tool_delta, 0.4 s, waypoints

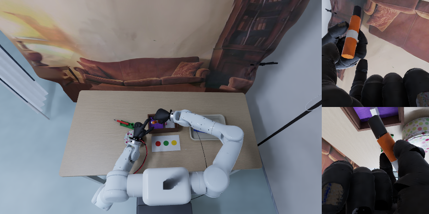R -26 1208 570, -45 83 -33, 70 9 -71, 17, tips 11 -134 186, 8 -161 188, -5 -135 119, 4 -134 105, 26 -135 103. L -71 1180 539, 94 7 34, -27 -49 83, 45, tips 7 125 196, 13 182 194, -2 143 106, 14 142 90, 39 133 86. Camera 1410, 0 87 50, 100 0 0

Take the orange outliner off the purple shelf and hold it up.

R500500500500500500490t500500500i500500500m500500500 L501502515503499498499t500500500
